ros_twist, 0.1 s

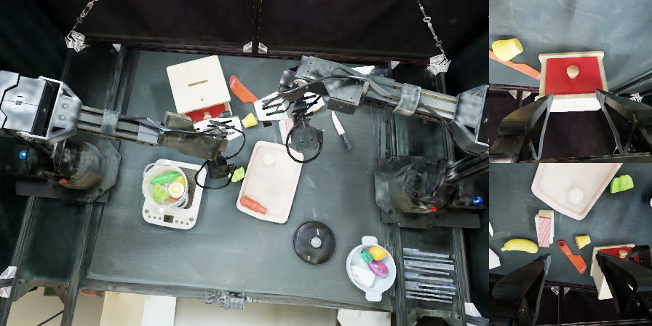R 121 -73 185, 2 8 -100, -34 94 7, 62. L 129 108 122, 56 18 -81, -33 94 -1, 61. Camera -185 -8 854, 27 2 -96, 7 -100 0

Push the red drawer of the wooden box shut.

finished: true
